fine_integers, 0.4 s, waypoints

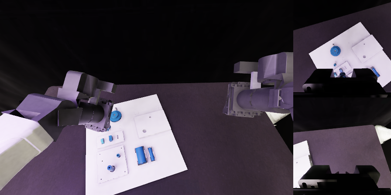R 362 -315 169, 56 -11 -82, -18 -98 1, 21. L 358 128 136, 43 -17 -88, -36 -93 0, 12. Camera 166 -20 565, 58 -2 -81, -7 -100 -3
36154,-31466,16897,29294,-2647,9205,2118,35777,12816,13617,29124,-5473,7220,1239

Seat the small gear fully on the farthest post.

36171,-31444,16923,29294,-2643,9209,2090,48316,12921,10525,29771,-3780,7083,0
